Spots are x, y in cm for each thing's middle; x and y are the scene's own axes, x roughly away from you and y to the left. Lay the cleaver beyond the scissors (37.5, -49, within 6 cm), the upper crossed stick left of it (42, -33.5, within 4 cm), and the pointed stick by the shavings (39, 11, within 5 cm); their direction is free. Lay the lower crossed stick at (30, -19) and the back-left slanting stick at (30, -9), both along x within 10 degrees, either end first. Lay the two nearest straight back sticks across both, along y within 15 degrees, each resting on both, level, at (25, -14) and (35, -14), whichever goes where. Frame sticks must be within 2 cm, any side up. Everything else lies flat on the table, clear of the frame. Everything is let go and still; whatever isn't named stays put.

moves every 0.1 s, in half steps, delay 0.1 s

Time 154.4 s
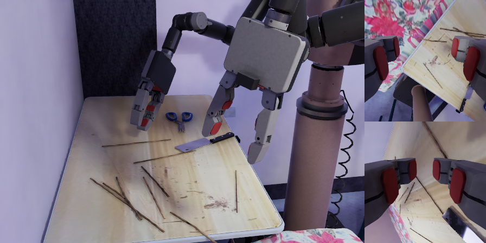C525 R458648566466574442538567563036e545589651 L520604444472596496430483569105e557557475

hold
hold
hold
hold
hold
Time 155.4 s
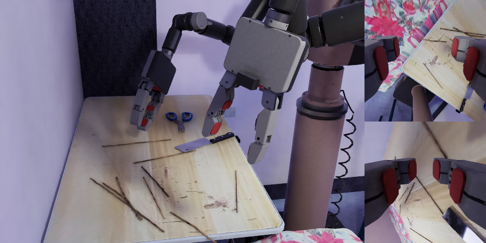C525 R458648566466574442538567563037e545589651 L520604444472596496430483569105e557557475

hold
hold
hold
hold
hold
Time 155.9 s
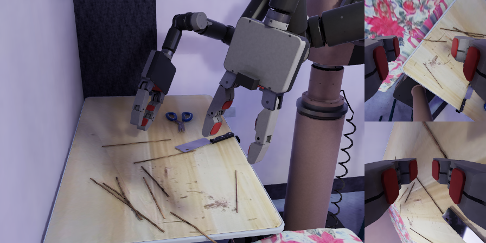C525 R458648566466574442538567563034e545589651 L520604444472596496430483569105e557557475

hold
hold
hold
hold
hold
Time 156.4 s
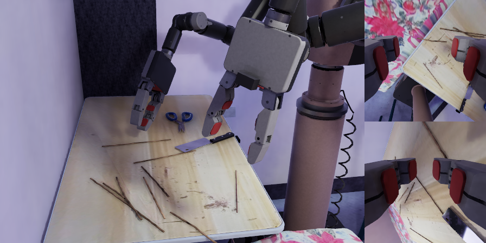C525 R458648566466574442538567563037e545589651 L520604444472596496430483569105e557557475

hold
hold
hold
hold
hold
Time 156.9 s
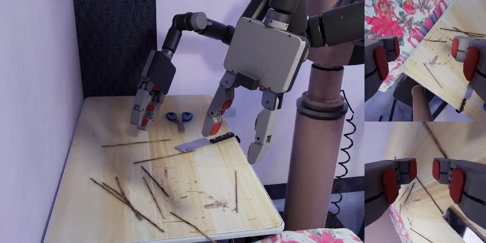C525 R458648566466574442538567563035e545589651 L520604444472596496430483569105e557557475

R500512500
R500524500
R500530500
R500530500498502500500
R500528498
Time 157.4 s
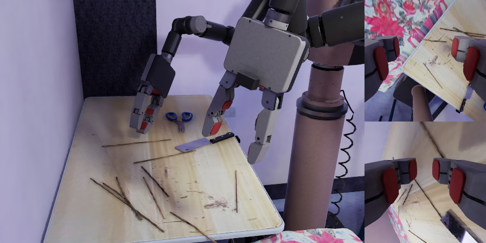C525 R457652566465574442538568563036e545590652 L520604444472596496430483569105e557557475

R500530500
R500528500
R503526504
R505526507
R503516504
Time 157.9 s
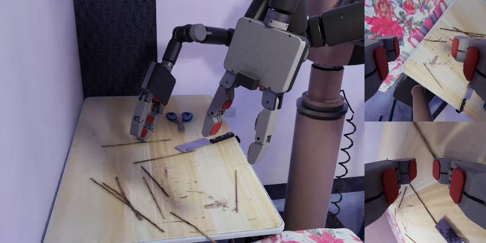C525 R457659566465573442538568563035e547593652 L520604444472596496430483569105e557557475

R502504502
R500500500500504500500
R500500500500508500500
R500500500500518500500
R500502502500528500500
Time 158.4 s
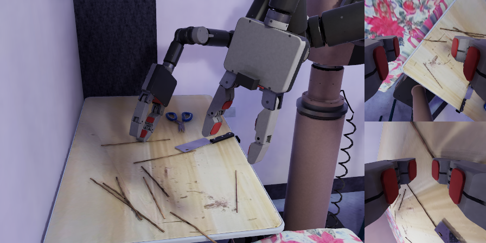C525 R456660568461573444541568560035e550595651 L520604444472596496430483569105e557557475

R502502498500528500500
R504502499500528500500
R504502499500530500500
R504502499500530500500
R504502499498530500500
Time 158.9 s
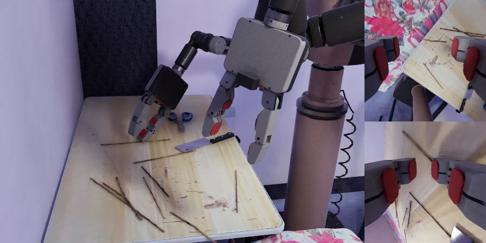C525 R455660569447573457556568547035e560602642 L520604444472596496430483569105e557557475

R504502499498530500500
R504502499500528498500e511500479
R502504498500528498500e498494486
R498502502502520500500
R502500500502510500500
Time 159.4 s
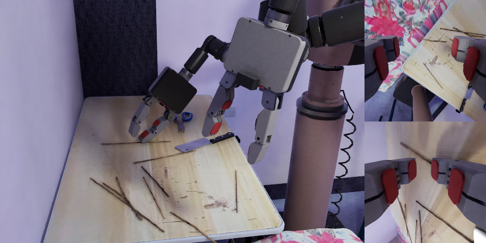C525 R455660569438573472567568529035e565603634 L520604444472596496430483569105e557557475

Re488500513
R502502500500504500500e481500522
R496488503
R492472499
R494442497
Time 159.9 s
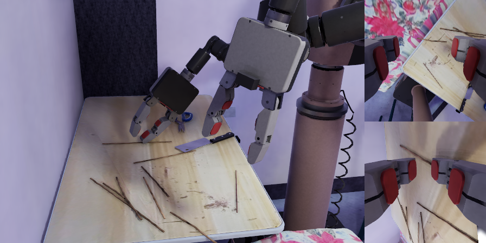C525 R456659569437574476569567526036e563601634 L520604444472596496430483569105e557557475

R496416498e463476504
R497444496e470484510
R496484500
hold
hold
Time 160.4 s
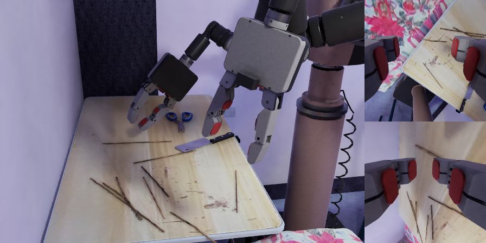C525 R455647568437573475568568526037e557598634 L520604444472596496430483569105e557557475

hold
hold
hold
hold
hold
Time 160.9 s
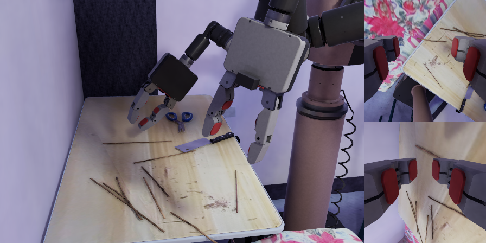C525 R455647568437573475569568526034e557598634 L520604444472596496430483569105e557557475

hold
hold
hold
hold
hold
